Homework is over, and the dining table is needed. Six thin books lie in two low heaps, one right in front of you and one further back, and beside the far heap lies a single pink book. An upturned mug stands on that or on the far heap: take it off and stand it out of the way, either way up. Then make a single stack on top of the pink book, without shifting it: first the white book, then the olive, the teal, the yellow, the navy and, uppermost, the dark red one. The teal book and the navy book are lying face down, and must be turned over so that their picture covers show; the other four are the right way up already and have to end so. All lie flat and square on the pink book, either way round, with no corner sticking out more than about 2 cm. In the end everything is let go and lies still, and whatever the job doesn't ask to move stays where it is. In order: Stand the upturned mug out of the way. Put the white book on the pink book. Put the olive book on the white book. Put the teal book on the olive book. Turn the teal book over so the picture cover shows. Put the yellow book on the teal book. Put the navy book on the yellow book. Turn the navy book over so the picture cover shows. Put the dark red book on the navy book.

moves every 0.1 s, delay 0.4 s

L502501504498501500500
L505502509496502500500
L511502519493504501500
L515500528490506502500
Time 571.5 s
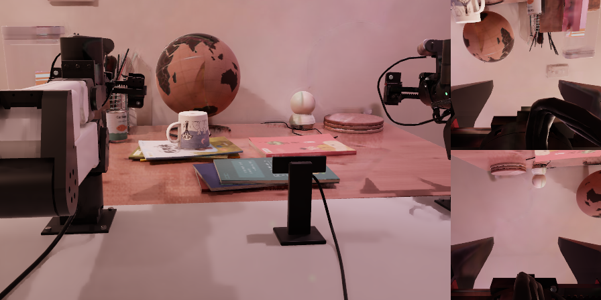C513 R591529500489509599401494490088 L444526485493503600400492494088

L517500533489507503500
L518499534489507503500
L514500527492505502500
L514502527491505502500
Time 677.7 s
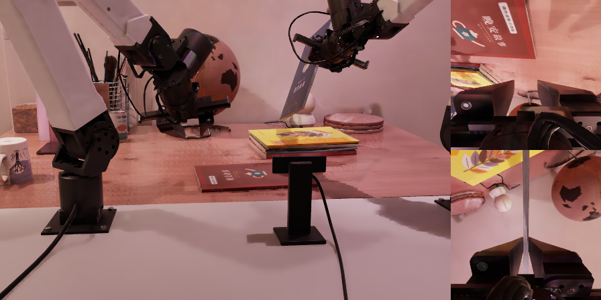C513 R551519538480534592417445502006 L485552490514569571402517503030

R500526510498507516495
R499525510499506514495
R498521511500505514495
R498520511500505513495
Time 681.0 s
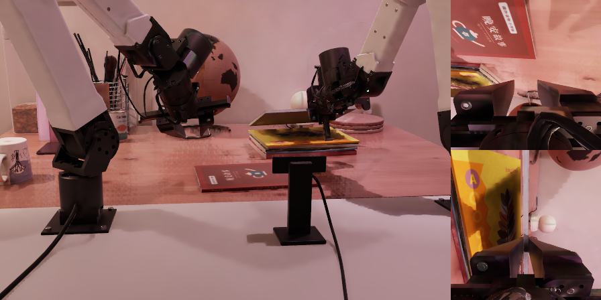C513 R551549545481536592492407535006 L485552490514569571402517503030

R501505498496500500500
R501507498493500499510
R501509499490500498500
R500511499489500498514
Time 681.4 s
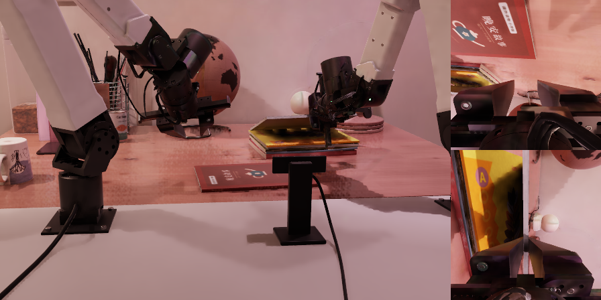C513 R552552545481534592493406534011 L485552490514569571402517503030

R500513498488499498513
R500514499487499498519
R500514500487499498513
R500514500487499498518
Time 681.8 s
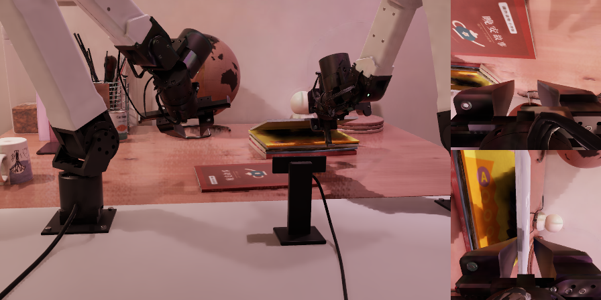C513 R552553545483541590493409540027 L485552490514569571402517503030

R500515500487500498512
R502513491490500498509
R504511482492500499500
R505506475495499498500
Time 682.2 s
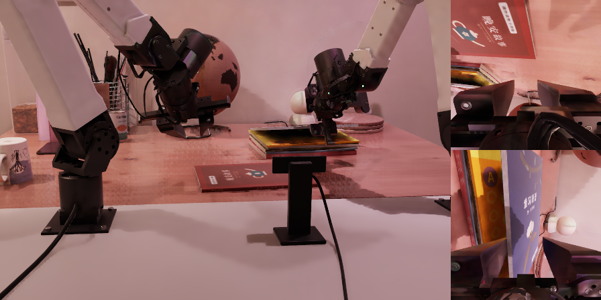C513 R551555546483552584490415551051 L485552490514569571402517503030

R505502473497498498500
R506491475499495492500
R506484477499491487500
R503487477500488483500
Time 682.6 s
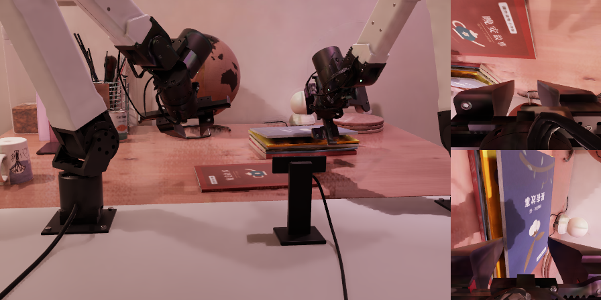C513 R552557542484558580489418557060 L485552490514569571402517503030

R501498476499485481500 L501500500
R499508475499484481494 L501501500
R497510476499483482494 L501501500
R495511475499482482493 L501501500
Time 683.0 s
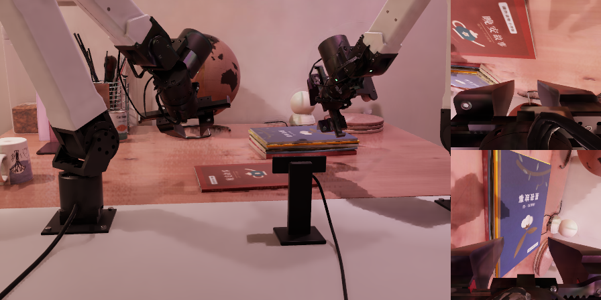C513 R553548535482555581476417551060 L485552490514569571402517503030

R495509476500482483500 L501501500
R495510476500482483494 L502501500
R495510476500482483500
R495510475500482482494 L501501501
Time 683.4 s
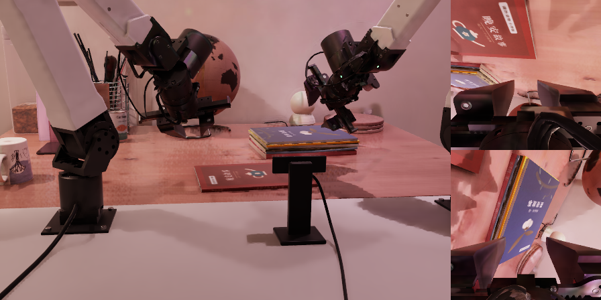C513 R551549528478557579449424541053 L485552490514569571402517503030

R495510475500482482500
R496511476500483483494 L501500501
R496511476500483483500 L501500501
R496510475500482483495 L501500501
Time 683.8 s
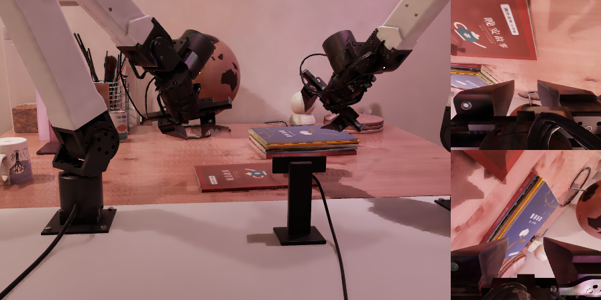C513 R548549521472558576428435524046 L486553490514570570402517503030

R496510475500482482500 L501500500
R497511475500482482494 L501500500
R498511476500483482500 L501501501
R498510476501483482494 L501501501
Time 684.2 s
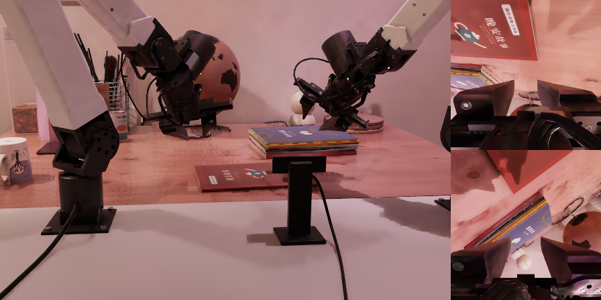C513 R546550513468561573414449505039 L486553490514570570402517503030

R498511476501483482500 L501501501
R500519480500486485500 L500510501
R502527484499489488500 L500519500
R503533490499494493500 L499528499
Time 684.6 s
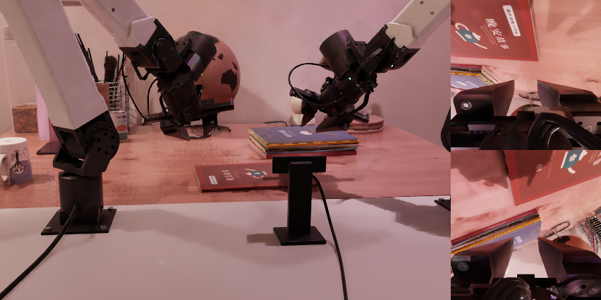C513 R543551505465564568407467483032 L487553490514570570402517503030

R501532495499498497500 L500527501
R501523497 L500519501
R501517498 L501515502
R502517498 L500515501
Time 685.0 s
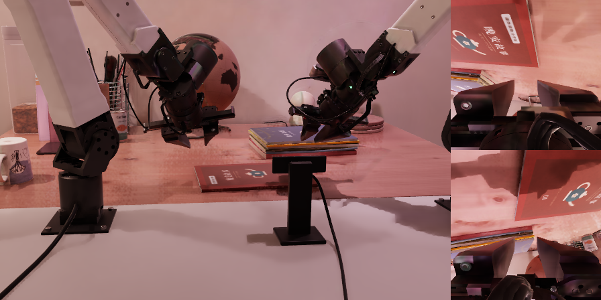C513 R542560500465568564407481469030 L487560490514570570401517503030

R502518497 L499515500
R502515498 L499512500
R503513498 L499510500
R503510497 L499507499
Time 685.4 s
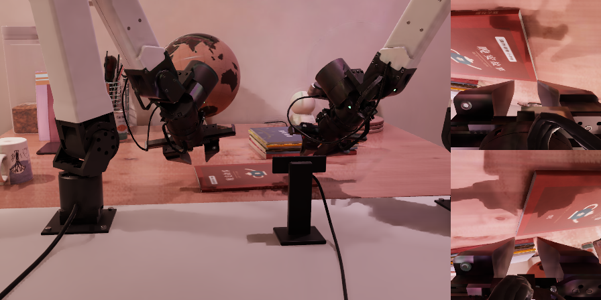C513 R542567500465568564407481468030 L487567490514570570402517503030

R503510497 L499507499
R503512497 L498509499
R504513496 L498510499
R504511496 L498508498
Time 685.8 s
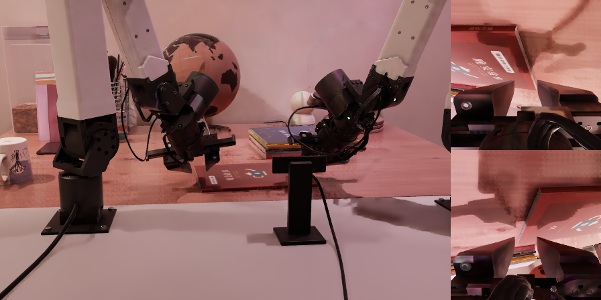C513 R542570500464568564407481468030 L487570491515569571402518503030

R503508497 L499505498
R503506497 L499503498
R504506496497500498500 L498503498
R504506496497500498500 L497503498
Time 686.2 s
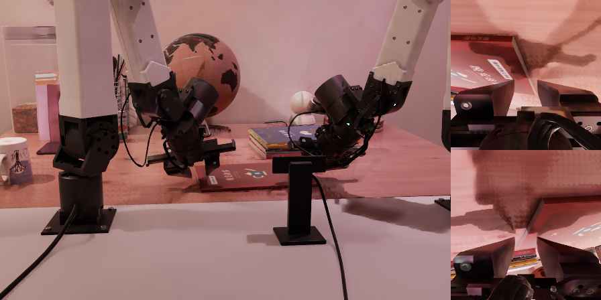C513 R542573500464568565407481468030 L487573491515569571402518503030

R504506495497500498500 L498503497
R504506496497500498500 L498503497
R504506496497500498500 L497503498
R504506496 L497503498
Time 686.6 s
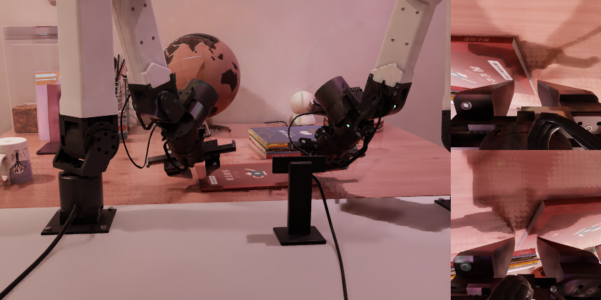C513 R542573500464567565407481468030 L488573491515568571402518503030

R503505496 L498503498
R503504497 L498503498
R503504497 L498503498
R502504497 L499502498
R502504497 L499502498
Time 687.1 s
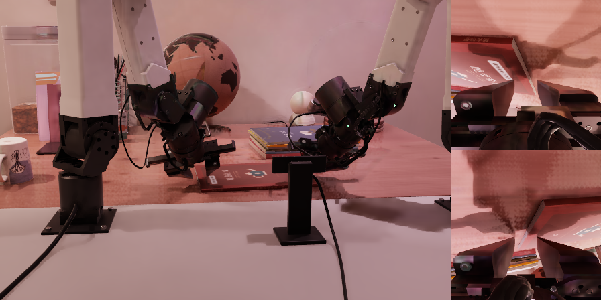C513 R542573500464568564407480469030 L488573491515568572402518503030

R502504497 L498502499
R502503498 L499502499
R502503498 L499502499
R498502497 L503501499
R493501497 L508501500
R486498496499497502500 L515498501500502497500
R478494494499494506500 L522495501500505493500
R471489493499490511500 L529491500500509489500
R466486492499487514500 L535487501501512485500
R472482496500489513500 L532483501502510486500
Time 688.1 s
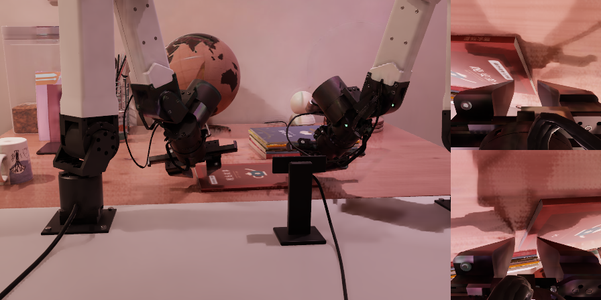C513 R541573500467568565406483470029 L488573492512568573401516502030

R473477497500490512500 L532478501502510486500
R473463497501491512500 L531464502502510486500
R472448499503491514500 L529450504504509486500
R471437503505492515500 L527442506505508487500
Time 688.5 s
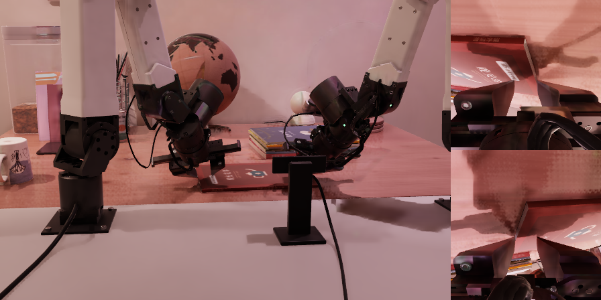C513 R539573499462569562408479466030 L490573491516568572402518505030

R471435503504492515500 L527442505505508487500
R470440502504491515500 L527448504504508487500
R470447501504491515500 L527454503504508487500
R470459500504491514500 L527465503503508488500
